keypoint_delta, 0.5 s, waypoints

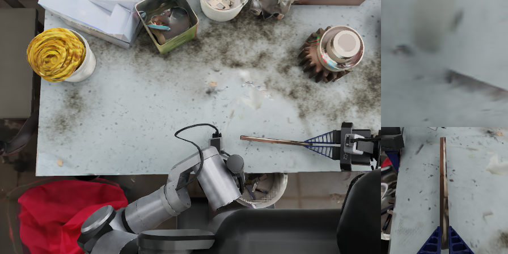R 343 797 56, -84 54 8, 10 0 100, 11. L 135 900 -44, 23 97 -3, 97 -23 9, 2. Camera 841, 3 99 13, 100 -3 0

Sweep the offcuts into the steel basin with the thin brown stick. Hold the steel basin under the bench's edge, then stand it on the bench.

R500523500501499511499499490 L432498495497501503506499502
